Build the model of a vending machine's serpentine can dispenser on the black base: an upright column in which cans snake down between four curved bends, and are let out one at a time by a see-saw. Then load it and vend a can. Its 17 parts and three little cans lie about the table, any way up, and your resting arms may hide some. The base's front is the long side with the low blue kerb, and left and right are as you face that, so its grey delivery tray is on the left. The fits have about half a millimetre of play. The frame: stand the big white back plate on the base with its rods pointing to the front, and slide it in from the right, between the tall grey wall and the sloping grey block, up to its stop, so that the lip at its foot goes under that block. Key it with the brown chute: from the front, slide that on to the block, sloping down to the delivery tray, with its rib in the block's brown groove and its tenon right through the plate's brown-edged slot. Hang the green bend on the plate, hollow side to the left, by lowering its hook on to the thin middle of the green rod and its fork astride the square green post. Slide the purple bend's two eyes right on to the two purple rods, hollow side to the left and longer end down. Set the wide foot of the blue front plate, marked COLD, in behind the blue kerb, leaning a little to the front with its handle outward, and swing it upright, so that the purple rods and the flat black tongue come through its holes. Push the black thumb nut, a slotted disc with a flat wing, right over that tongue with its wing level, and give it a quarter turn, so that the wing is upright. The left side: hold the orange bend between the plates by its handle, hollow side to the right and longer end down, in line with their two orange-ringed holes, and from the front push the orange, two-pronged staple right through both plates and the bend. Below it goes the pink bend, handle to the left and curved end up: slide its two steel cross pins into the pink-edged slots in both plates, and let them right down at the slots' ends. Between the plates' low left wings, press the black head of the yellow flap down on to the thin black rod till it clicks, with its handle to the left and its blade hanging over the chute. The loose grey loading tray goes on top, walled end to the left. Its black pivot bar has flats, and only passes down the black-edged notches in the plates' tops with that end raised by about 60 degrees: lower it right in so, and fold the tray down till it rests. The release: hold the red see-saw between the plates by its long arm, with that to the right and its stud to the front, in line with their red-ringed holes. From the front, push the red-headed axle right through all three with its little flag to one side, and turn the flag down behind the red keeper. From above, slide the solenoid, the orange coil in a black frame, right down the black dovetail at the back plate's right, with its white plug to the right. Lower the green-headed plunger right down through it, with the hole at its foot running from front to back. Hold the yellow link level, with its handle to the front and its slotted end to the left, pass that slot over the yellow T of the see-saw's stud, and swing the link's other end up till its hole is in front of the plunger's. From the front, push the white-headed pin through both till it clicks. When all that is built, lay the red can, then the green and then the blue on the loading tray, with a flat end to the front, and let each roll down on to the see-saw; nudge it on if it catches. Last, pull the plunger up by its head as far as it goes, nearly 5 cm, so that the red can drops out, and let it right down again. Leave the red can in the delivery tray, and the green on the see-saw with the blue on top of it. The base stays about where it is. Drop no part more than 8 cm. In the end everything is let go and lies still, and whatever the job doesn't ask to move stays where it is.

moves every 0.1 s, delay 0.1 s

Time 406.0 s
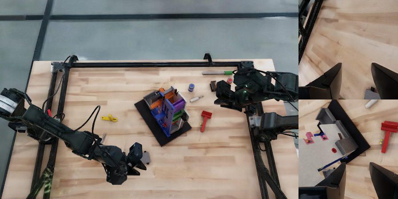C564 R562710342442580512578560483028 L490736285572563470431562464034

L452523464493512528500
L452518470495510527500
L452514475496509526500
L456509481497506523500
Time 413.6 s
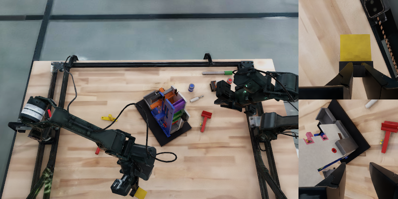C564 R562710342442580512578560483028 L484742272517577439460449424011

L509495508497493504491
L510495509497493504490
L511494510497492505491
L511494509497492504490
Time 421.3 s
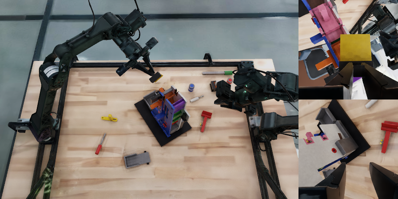C564 R562710342442580512578560483028 L502695366567546442574451546011

L501513505496497505491
L501515505495498505491
L501515505495498505491
L502514505495498505491
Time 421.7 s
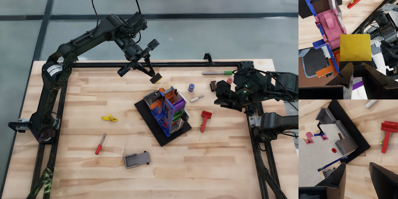C564 R562710342442580512578560483028 L503700368566547441575458551011

L502512504496498504491
L501513503497498504491
L501514501497499504491
L501516501496499505491
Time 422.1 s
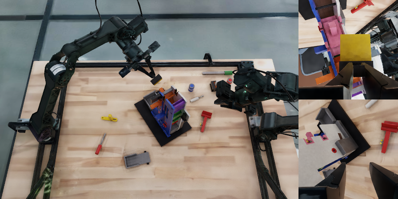C564 R562710342442580512578560483028 L503706369565548440576466555011

L501516502497499505491
L501515502497499504491
L501515502497499504491
L501515502496499505491
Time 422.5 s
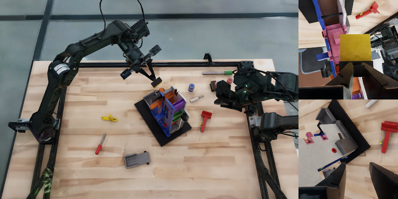C564 R562710342442580512578560483028 L504712370562549439577473557011

L501515500496499505491
L501515499497499504491
L500516499498500503491
L500516498498500504491
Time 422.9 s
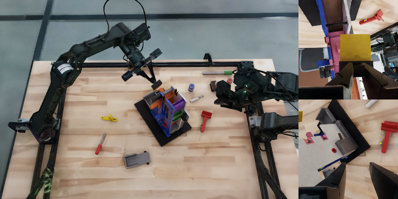C564 R562710342442580512578560483028 L504718370560550438578480560011

L500515498497500504491
L500516498497500504491
L501515499498500504491
L501511498498500503491
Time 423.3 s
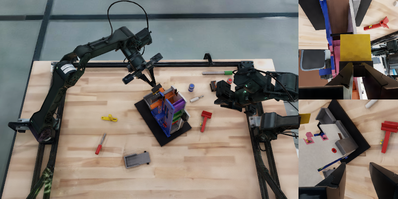C564 R562710342442580512578560483028 L504724369558550436579486560011

L500510498498500502491
L499510497498500502491
L500510498499500502491
L500509498499501502491
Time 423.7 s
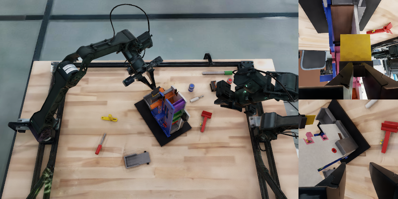C564 R562710342442580512578560483028 L504728368556551435579490560011

L500509498
L500508498499500502491
L499507498499500502491
L499506498
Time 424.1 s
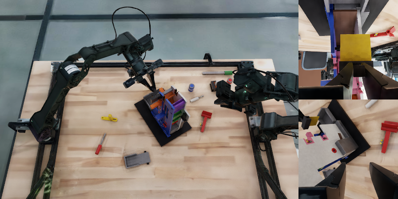C564 R562710342442580512578560483028 L504731367555551434580492559011

L500506499499500502491
L500504499
L500504499
L499505499
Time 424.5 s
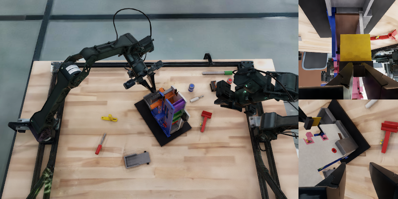C564 R562710342442580512578560483028 L504733367553552433580494559011

L499506498499501501491
L500505498
L500504499499500501491
L499505498499500502491
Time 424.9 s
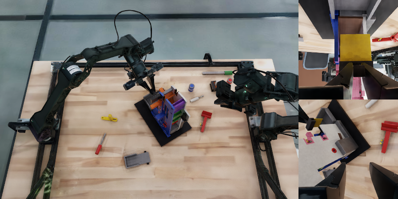C564 R562710342442580512578560483028 L503734366552552432581495559011

L499505498
L500504498
L500504499
L500502500
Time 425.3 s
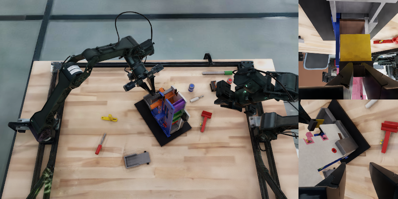C564 R562710342442580512578560483028 L503736365552552432581497559011

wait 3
L501501498
L502500497
L501500498
L502499497
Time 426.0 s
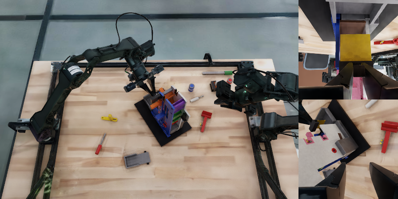C564 R562710342442580512578560483028 L504737364551552432581497559011

L502499496
L502499497
L501499497
L500499497
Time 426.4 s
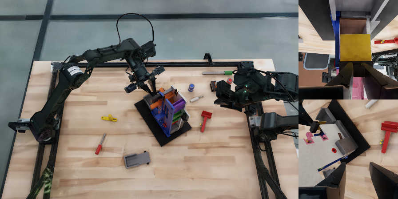C564 R562710342442580512578560483028 L504737363551552432581497559011

L500499496
L500499496
L501499497500501500491
L502499497500504500491
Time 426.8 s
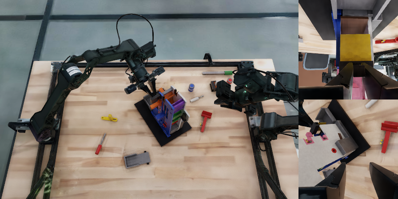C564 R562710342442580512578560483028 L504736362552552432581497559011

L503499497500504500491
L503499497500504500491
L503500497
L502500497
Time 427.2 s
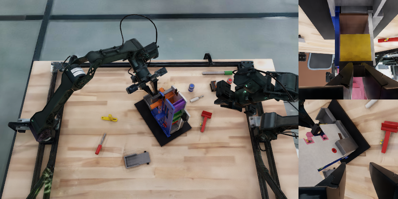C564 R562710342442580512578560483028 L506736361548552429584497555011

L502500497
L502500496
L503499496
L503499496
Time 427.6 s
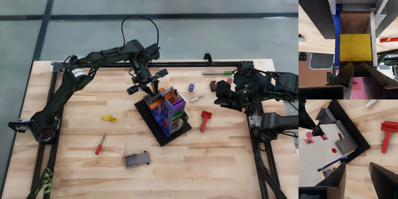C564 R562710342442580512578560483028 L506737359547552429584497554011

L502499496
L501501498
L501503498
L501504499
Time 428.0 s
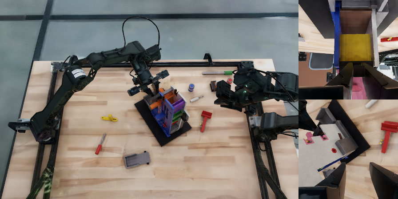C564 R562710342442580512578560483028 L507737358547552429584497554011

L501504499
L500505500
L500505501
L500505501
